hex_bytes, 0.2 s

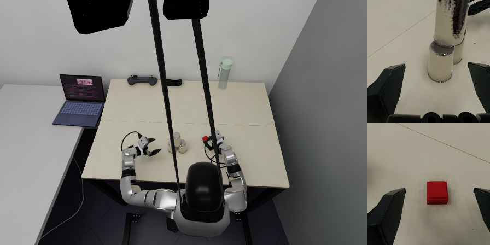R 128 967 547, -46 48 75, 85 0 53, 70. L -166 907 477, 79 35 51, 54 0 -84, 66. Camera 1031, -2 83 56, 100 2 0

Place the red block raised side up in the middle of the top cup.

7998118A6800800800322800800800800800800310
